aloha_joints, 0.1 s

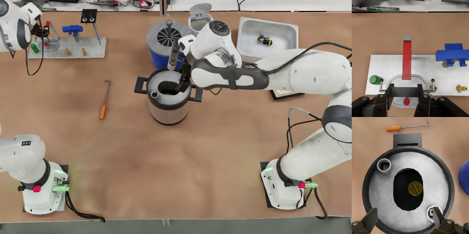R joints 32 -6 18 -132 20 142 -43, 335 -64 267, 6 34 -94, 99 -17 0, 87. L joints 10 13 -6 -127 0 167 6, 664 593 183, 46 0 -89, 1 -100 0, 41. Camera -288 -23 1250, 42 -2 -91, -2 -100 2
[0.181, 0.235, -0.103, -2.218, -0.002, 2.914, 0.108, 0.47, 0.566, -0.102, 0.315, -2.306, 0.349, 2.475, -0.743, 1.00]

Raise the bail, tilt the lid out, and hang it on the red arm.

[0.167, 0.296, -0.091, -2.124, 0.015, 2.879, 0.092, 0.01, 0.566, -0.102, 0.315, -2.306, 0.349, 2.475, -0.743, 1.00]
